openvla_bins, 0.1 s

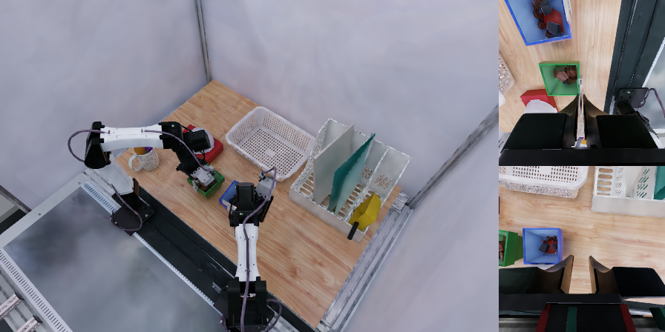R 42 152 1189, 39 -16 91, 85 45 -29, 31. L -212 45 1244, 25 70 67, -66 63 -41, 4. Camera 1235, 0 -55 -84

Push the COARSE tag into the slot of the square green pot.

128 128 128 128 128 128 91 128 129 129 128 128 128 0
